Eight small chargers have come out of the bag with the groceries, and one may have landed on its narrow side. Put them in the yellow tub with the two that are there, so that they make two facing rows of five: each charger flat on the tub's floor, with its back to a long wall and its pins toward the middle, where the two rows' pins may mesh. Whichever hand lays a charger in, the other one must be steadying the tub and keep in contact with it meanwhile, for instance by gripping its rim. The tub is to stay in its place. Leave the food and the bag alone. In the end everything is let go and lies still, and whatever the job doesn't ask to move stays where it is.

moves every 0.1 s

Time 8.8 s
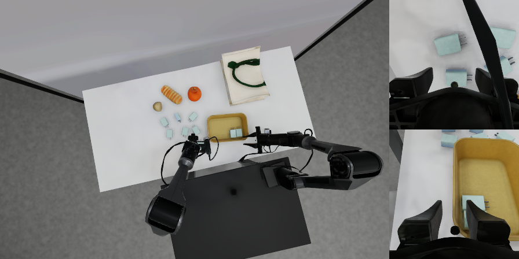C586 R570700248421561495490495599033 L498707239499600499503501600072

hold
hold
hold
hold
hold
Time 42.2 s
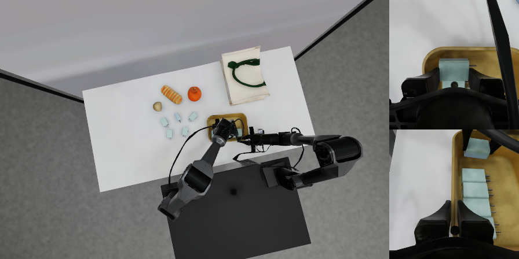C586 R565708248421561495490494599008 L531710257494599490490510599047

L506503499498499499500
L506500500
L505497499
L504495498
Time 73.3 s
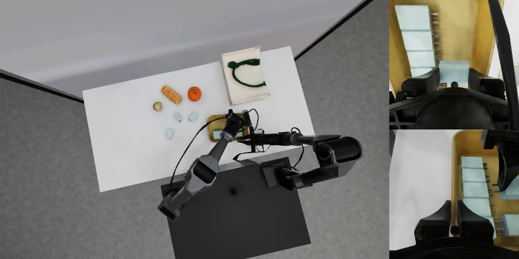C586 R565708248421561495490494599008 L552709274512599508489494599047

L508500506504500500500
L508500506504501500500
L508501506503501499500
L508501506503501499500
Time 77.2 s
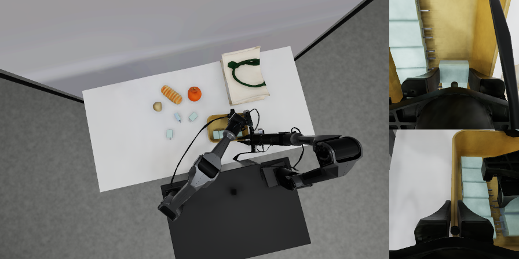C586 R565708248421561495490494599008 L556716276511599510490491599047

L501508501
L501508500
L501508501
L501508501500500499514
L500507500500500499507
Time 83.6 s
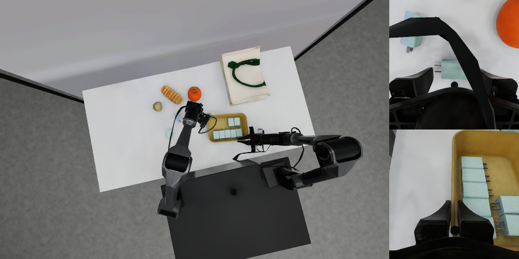C586 R565708248421561495490494599008 L497715285495600503565501576071

L502509500
L502510500
L502508500
L502508499
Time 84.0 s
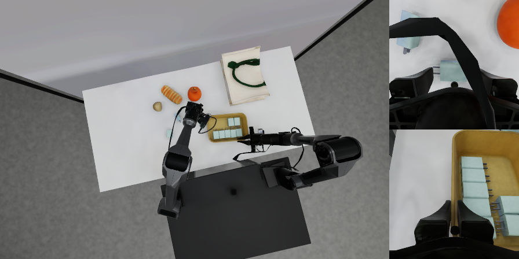C586 R565708248421561495490494599008 L497717286495600503565500576071

L501508499
L502507499
L501505499
L501504499
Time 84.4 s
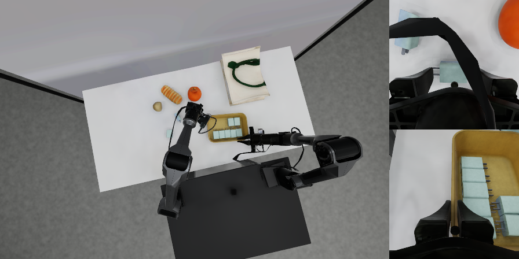C586 R565708248421561495490494599008 L498718286495600503565500576071

L501503499
L501503499
L501503499
L501503499
L501502499
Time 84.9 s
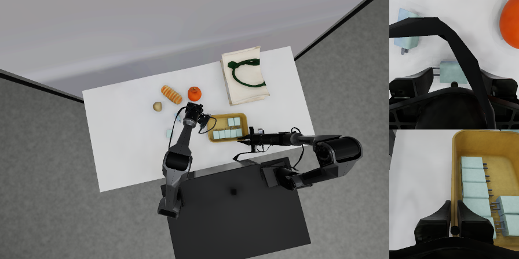C586 R565708248421561495490494599008 L498719285496600504565500576071

L501501500
hold
hold
L501500500500500500470
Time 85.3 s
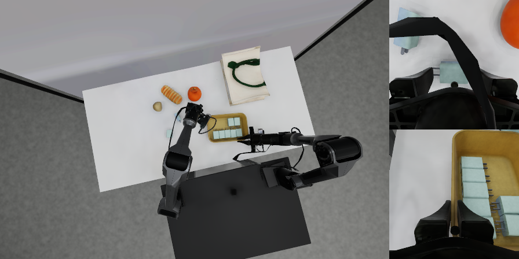C586 R565708248421561495490494599008 L497719285496600504565500576064

L501499500500500500470
L501499500500500500483
L501499500500500500493
L501500500500500500494
L501499501500500500494
L501487500500500500504
L502474499
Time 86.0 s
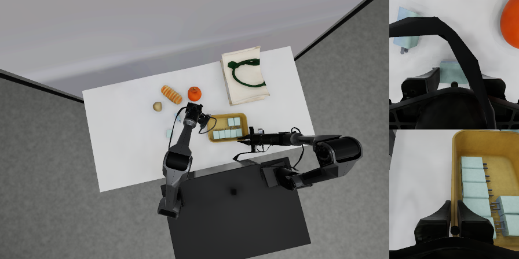C586 R565708248421561495490494599008 L498718285495600503565500576047

L503455498500496499500
L504438499501492499500
L517441495501485498500
L530452489501481497500
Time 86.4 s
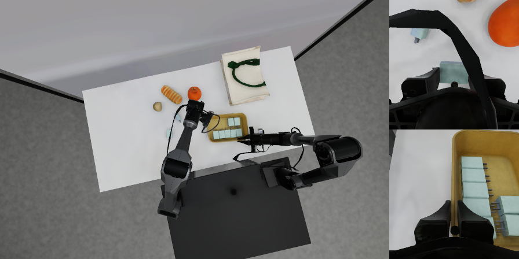C586 R565708248421561495490494599008 L500703285495600504557499582047

L540472484501479496500
L544484483501479496500
L536491486501483496500
L535494485500483496500
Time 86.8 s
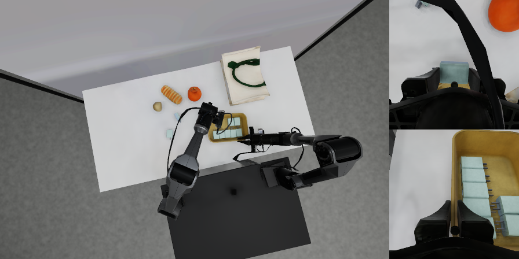C586 R565708248421561495490494599008 L513698280496600505539497592047

L537494485501482496500
L533493487501483496500
L536493486501483496500
L538493486502482496500
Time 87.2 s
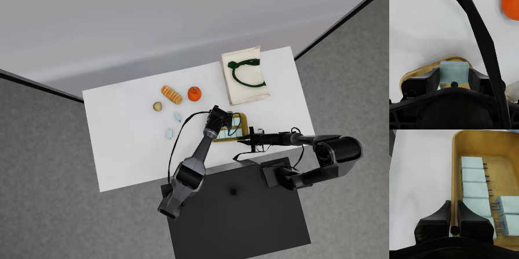C586 R565708248421561495490494599008 L524698275496600505522496598047

L534493488502484496500
L537498491502483496500
L538502495503482497500
L533504497503484497500
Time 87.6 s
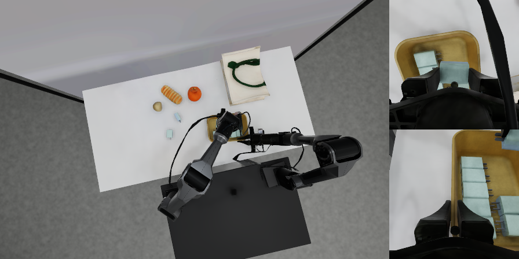C586 R565708248421561495490494599008 L536699272497600507503493600047

L525511500502488498500
L517515506502491498500
L512516509502493498500
L510514509502494498500
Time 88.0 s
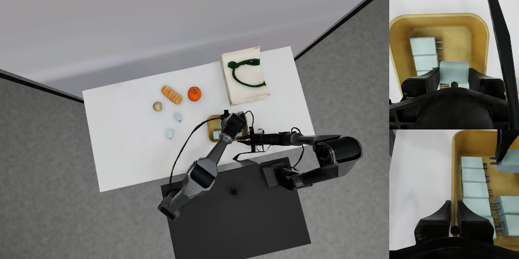C586 R565708248421561495490494599008 L542705272497600507493493599047

L509510508503496499500
L508504507503497499500
L507503507502498499500
L506503507
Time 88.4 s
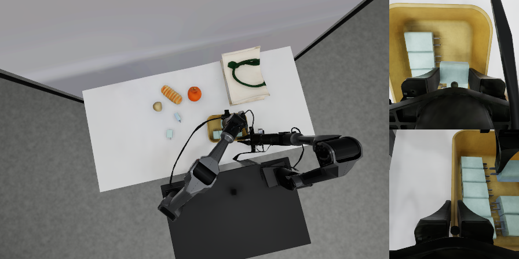C586 R565708248421561495490494599008 L544708273497600508490492599047

L505504506
L505504505
L505504505
L505502504
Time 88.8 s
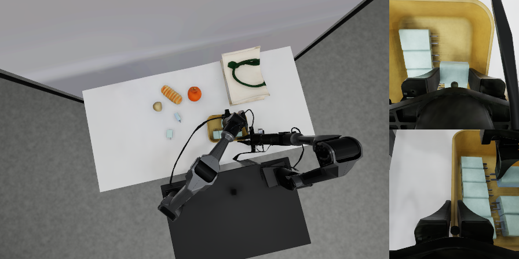C586 R565708248421561495490494599008 L545711274497600508489492599047

L503499503
L503497503
L502496504
L502496504
L502496504
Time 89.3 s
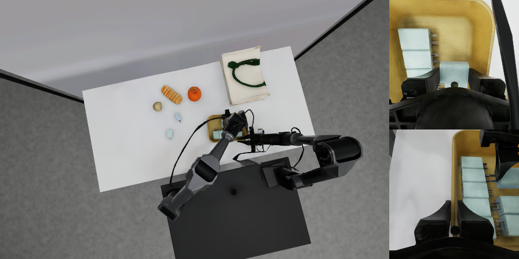C586 R565708248421561495490494599008 L545711274497600508489492599047

L502497503
L501498502
hold
hold
L500502503
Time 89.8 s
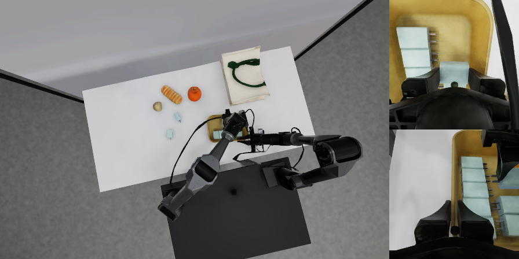C586 R565708248421561495490494599008 L545711274497600509489491599047

L500505504
L500508504
L500511503
L500512502
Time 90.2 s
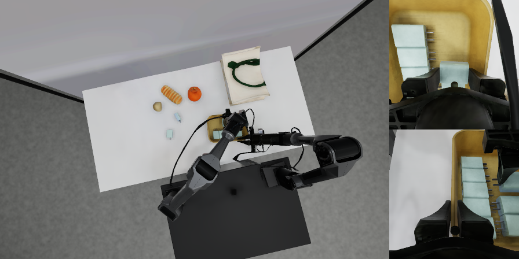C586 R565708248421561495490494599008 L546712275498600509489491599047

L501511501
L502509501500500499500
L503508501
L503507500
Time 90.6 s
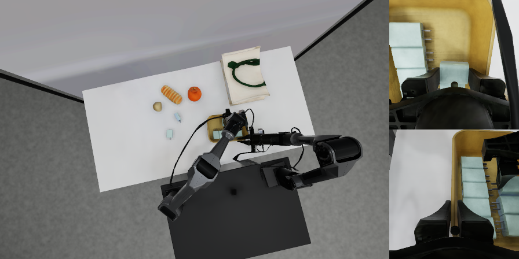C586 R565708248421561495490494599008 L547715276498600510489490599047

L502508499
L502507499
L502505499
L502504499
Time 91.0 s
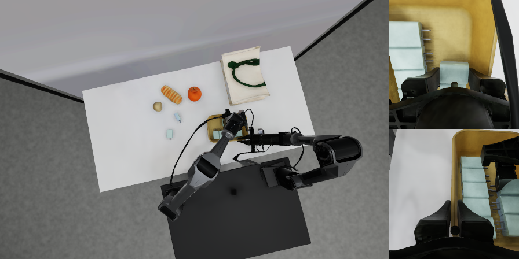C586 R565708248421561495490494599008 L547717276498600510489490599047

L502503499
L502503499
L501502499
L501502499
L501501498
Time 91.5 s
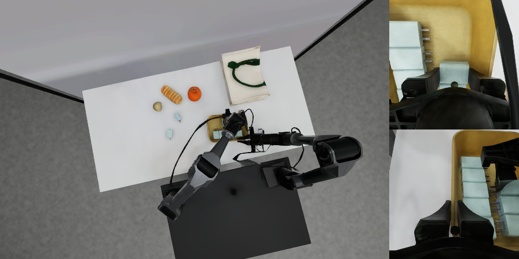C586 R565708248421561495490494599008 L547717276498600510489490599047

L501502498500500500514
L501501499500500500507
L500501498
hold
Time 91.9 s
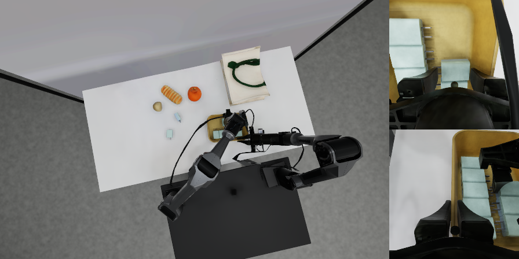C586 R564708248421561496490494599008 L548717276499599510489490599055

L498501500
L498502499
L498501499
L496489498
L494476497
L485459493499500501500
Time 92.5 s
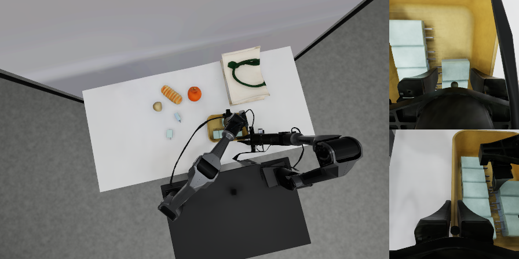C586 R564708248421561496490494599008 L547714275499599510489490599054

L477448490
L466459490499501501517
L458474492498502500517
L457488494498502500509
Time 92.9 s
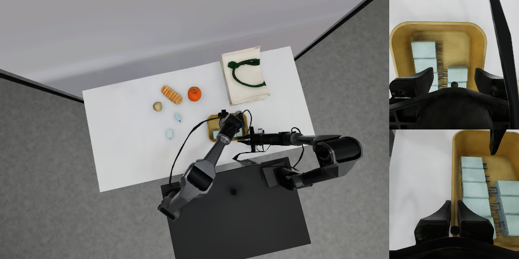C586 R564708248421561496490494599008 L536702272497600508490491599070

L458494496
L460496497499502499500
L461496497499503499500
L461497497499503498500
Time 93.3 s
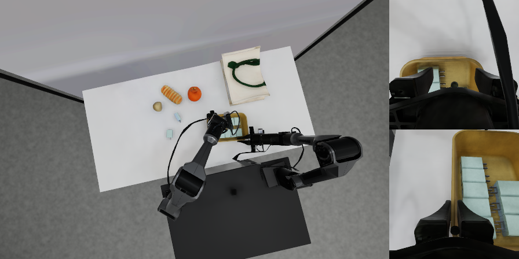C586 R564708248421561496490494599008 L522702270497600506492494599071

L460497497499503498500
L461497497499503498500
L460499497
L460500496499502499500
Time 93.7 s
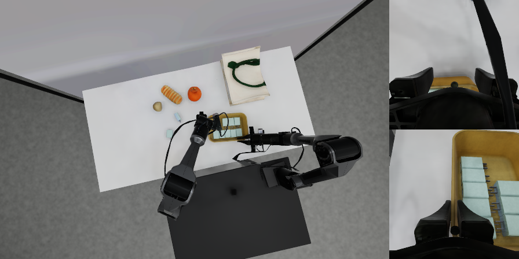C586 R564708248421561496490494599008 L508702268498600504494496600071

L460501496
L460502496499502499500
L459503497499503499500
L460503497499503499500
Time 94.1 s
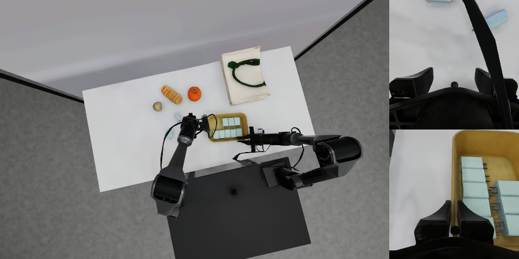C586 R564708248421561496490494599008 L494704266497600502496498600071

L460503496499503499500
L460503496
L460503496499502499500
L463503496
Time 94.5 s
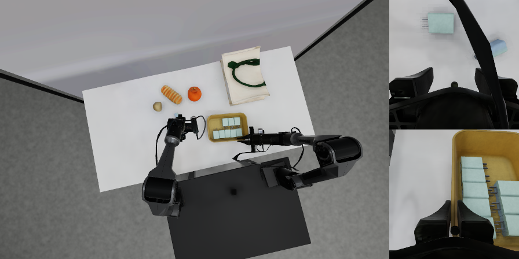C586 R564708248421561496490494599008 L480706264498600500497500600071

L468503497500502499500
L474502497
L479501498
L484500499500502499500
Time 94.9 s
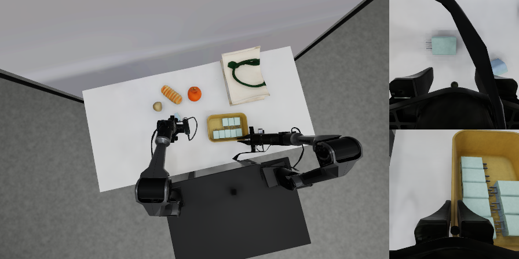C586 R564708248421561496490494599008 L470707263498600500498500600071

L491499499
L493499499
L493499499
L492500499
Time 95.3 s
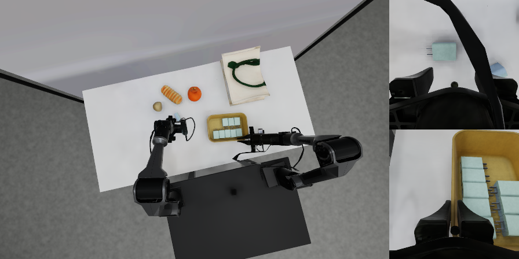C586 R564708248421561496490494599008 L467707262498600500500500600071

L492500499
L492500498
L492501498
L495500498
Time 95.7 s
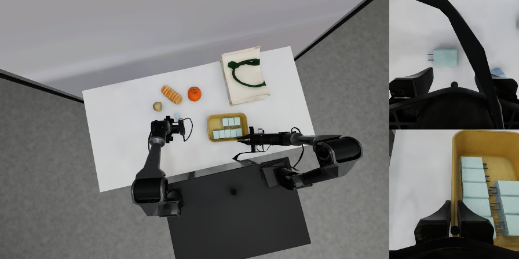C586 R564708248421561496490494599008 L464708262498600500500500600071

L498499499
hold
hold
hold
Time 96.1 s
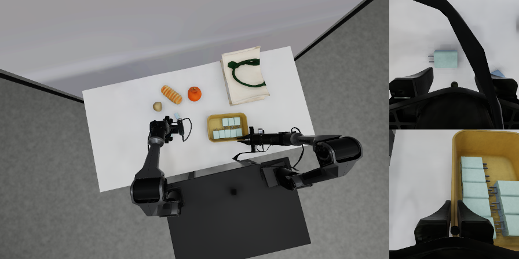C586 R564708248421561496490494599008 L464708262498600500500500600071

hold
hold
hold
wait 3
L496508494
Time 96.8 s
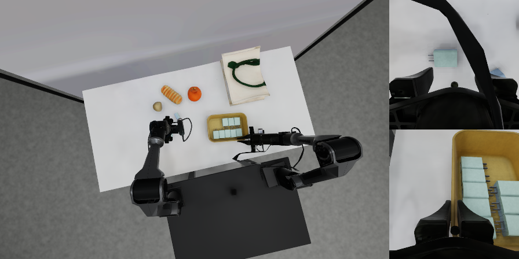C586 R564708248421561496490494599008 L464708262499600500500500600071

L492514489
L492514489
L494514494
L496514498
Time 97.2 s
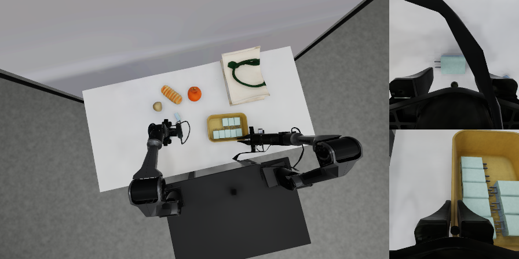C586 R564708248421561496490494599008 L462711258499600500499500600071

L498515499
L499516498
L499515497
L500514498
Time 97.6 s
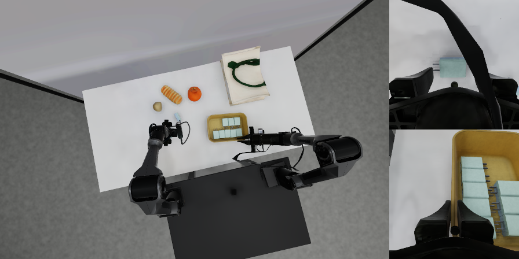C586 R564708248421561496490494599008 L462715258499600501500499600071

L500514499
L500513499
L500513498
L500510498
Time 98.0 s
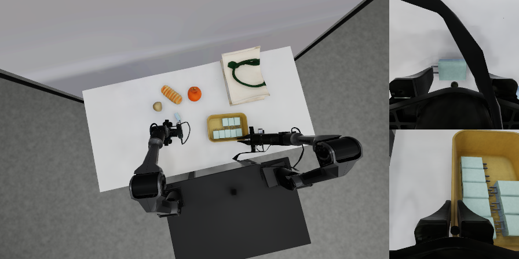C586 R564708248421561496490494599008 L462717258499600501500499600071

L500508498
L500506498
L500505498
L500505498
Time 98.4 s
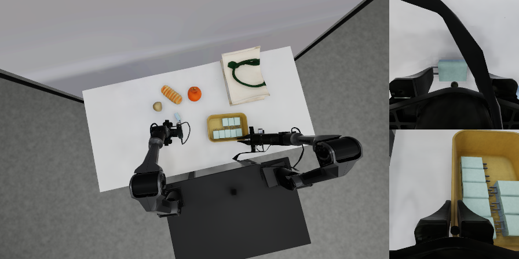C586 R564708248421561496490494599008 L462718258499600501500499600071

L500504498
L500502499
hold
hold
hold
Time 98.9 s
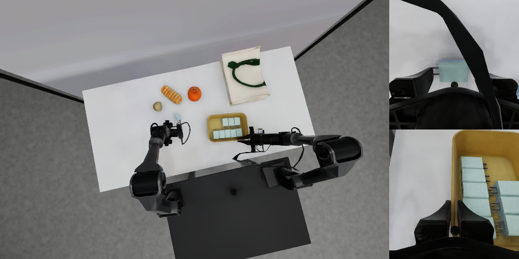C586 R564708248421561496490494599008 L462719258499600500500500600071

L500500500500500500470
L500500500500500500470
L499500500500500500483
L500500500499500500494
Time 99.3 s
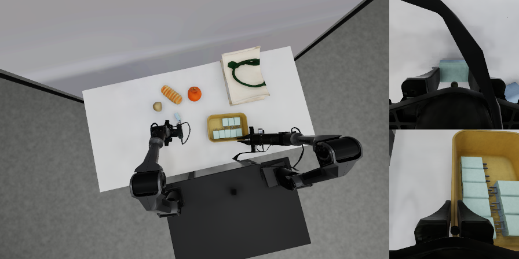C586 R564708248421561496490494599008 L462719258499600500500500600047

L500500500500500500494
L500500500500500500494
L501488500500500500504
L502475499
L514459502
L525447504
L537456507501499500500
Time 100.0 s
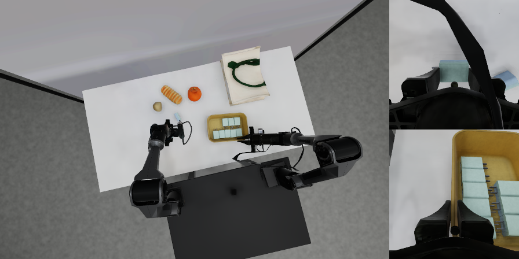C586 R564708248421561496490494599008 L466708258499600500500500600047

L544468508502498499500
L545478508502497499500
L546482508502497500500
L546483508503497500500
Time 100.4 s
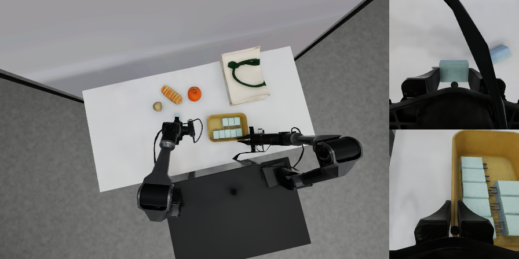C586 R564708248421561496490494599008 L479703261499600501498499600047

L546484508503498500500
L545485508503498500500
L545485508502498500500
L545487507502498500500
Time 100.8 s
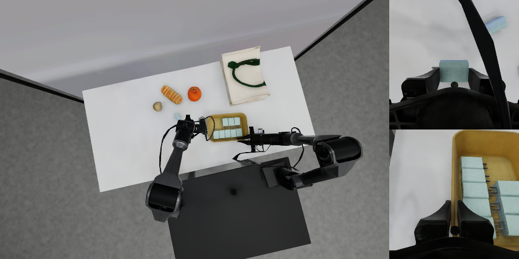C586 R564708248421561496490494599008 L494699264500600504496496600047

L530491504
L530492504
L533492506501498501500
L541491507
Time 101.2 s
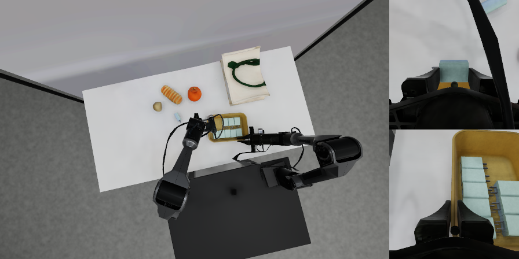C586 R564708248421561496490494599008 L505698266500600505494495600047

L545492507502498501500
L546494506
L545494506502498501500
L544498507502498501500
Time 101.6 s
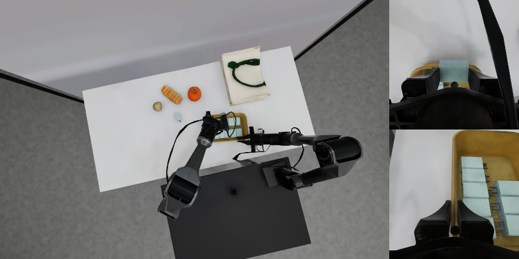C586 R564708248421561496490494599008 L520697268499600506492493599047

L544502508503498500500
L542504508503498500500
L528501505
L519507505
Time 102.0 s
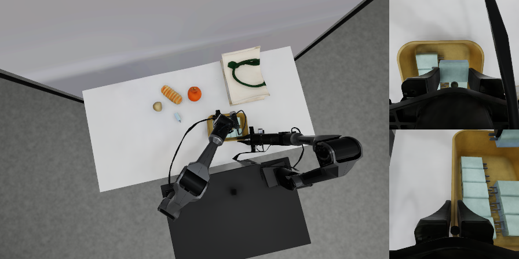C586 R564708248421561496490494599008 L531700271500600508491492599047

L513511506
L512514507
L513512507
L513508507503500500500
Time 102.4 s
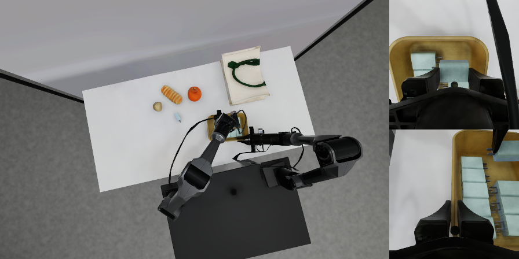C586 R564708248421561496490494599008 L534707272498600506490493599047

L511502506504500500500
L510500506504500499500
L509500507503500499500
L509501507503500499500
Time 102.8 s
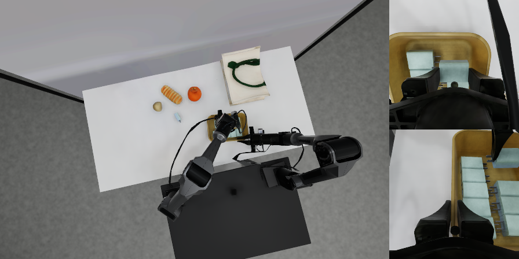C586 R564708248421561496490494599008 L535709272498600507490493599047

L509502507503500499500
L509501506503500499500
L509499506503501499500
L508496505503501499500
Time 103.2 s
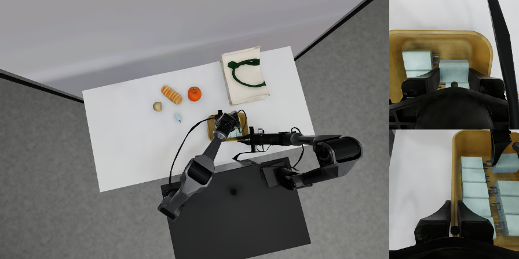C586 R564708248421561496490494599008 L536712273498600507489493599047

L508495505503501499500
L507494504503501499500
L507493504503501499500
L507493504503501499500
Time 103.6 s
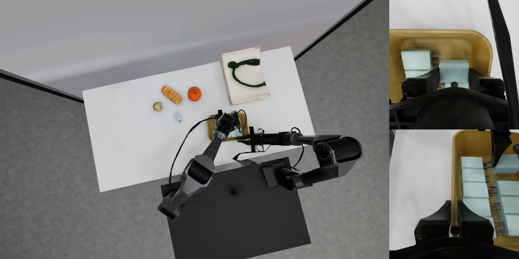C586 R564708248421561496490494599008 L536712273498600507489493599047

L507493504503501499500
L506494503
L503495503
L501496502
